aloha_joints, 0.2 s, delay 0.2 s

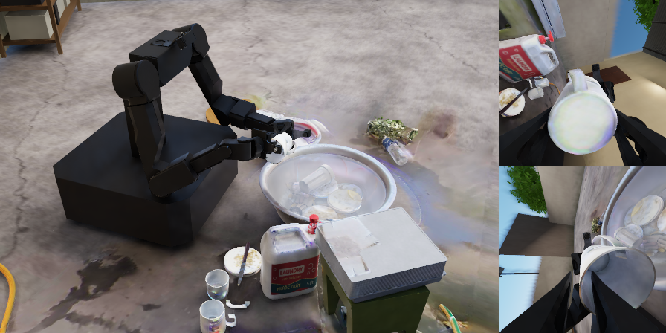R joints -17 9 16 -107 -89 -29 55, 434 -7 417, 38 91 -18, 9 -23 -97, 30. L joints 19 -14 -18 73 113 -17 -69, 446 52 364, 14 -98 18, -24 14 96, 83. Camera 871 -1465 1331, -28 78 -56, 94 34 0
[0.336, -0.242, -0.314, 1.282, 1.979, -0.296, -1.206, 0.83, -0.294, 0.158, 0.286, -1.860, -1.557, -0.498, 0.955, 0.30]

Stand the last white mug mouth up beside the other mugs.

[0.337, -0.242, -0.314, 1.282, 1.985, -0.297, -1.206, 0.42, -0.294, 0.158, 0.286, -1.857, -1.555, -0.495, 0.954, 0.00]
